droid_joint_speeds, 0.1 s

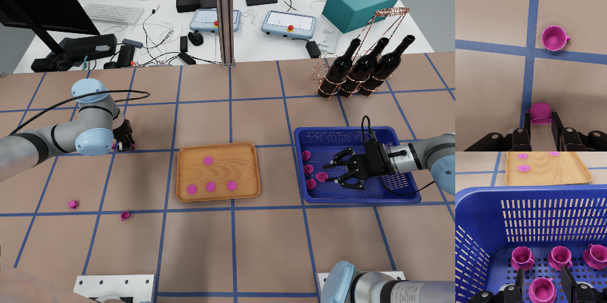R joints 51 -79 130 -109 -53 -139, 414 -331 58, 2 74 -68, 100 -3 0, 44. L joints -78 -115 -110 -43 100 -85, 571 402 26, -2 15 -99, 99 11 0, 26. Camera 225 -13 697, 41 3 -91, -2 -100 -5

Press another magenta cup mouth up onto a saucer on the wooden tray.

[0.04, -0.08, 0.00, 0.05, 0.02, 0.04, 0.50, 0.33, 0.02, 0.01, -0.21, -0.67, 0.34, 0.82]
